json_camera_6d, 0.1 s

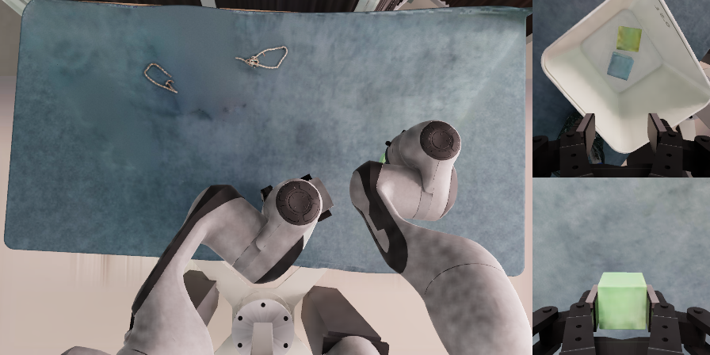R 298 -38 1059, 1 7 100, -41 91 -6, 33. L 23 94 967, -8 17 98, 47 88 -12, 45. Camera 1170, 0 -8 -100
{"right": {"position": [0.298, -0.038, 1.059], "rotation": [0.912, 0.409, -0.042, -0.411, 0.910, -0.062], "gripper": 0.033}, "left": {"position": [0.023, 0.094, 0.967], "rotation": [0.882, -0.449, 0.147, 0.466, 0.877, -0.118], "gripper": 0.045}}

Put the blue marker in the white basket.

{"right": {"position": [0.284, -0.028, 1.044], "rotation": [0.931, 0.363, -0.039, -0.365, 0.929, -0.065], "gripper": 0.000}, "left": {"position": [0.014, 0.097, 0.965], "rotation": [0.842, -0.518, 0.150, 0.536, 0.835, -0.125], "gripper": 0.040}}
